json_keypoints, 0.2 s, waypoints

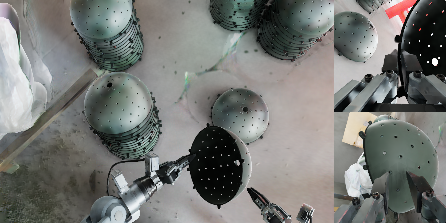R 229 -199 354, 62 74 -26, 19 -46 -87, 25. L 308 -35 235, 71 -68 -17, -25 -47 84, 5. Camera 145 10 1332, 25 5 -97, 19 -98 0
{"right": {"points": [154.5, -287.7, 385.0, 224.9, -188.6, 373.5, 233.5, -209.5, 334.5]}, "left": {"points": [223.3, 47.2, 255.7, 305.2, -40.9, 245.5, 311.5, -28.8, 224.1]}}

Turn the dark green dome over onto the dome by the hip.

{"right": {"points": [147.5, -291.1, 385.5, 215.9, -190.3, 379.3, 223.4, -207.6, 339.3]}, "left": {"points": [235.5, 33.5, 261.4, 319.0, -53.2, 259.5, 324.7, -45.0, 241.9]}}
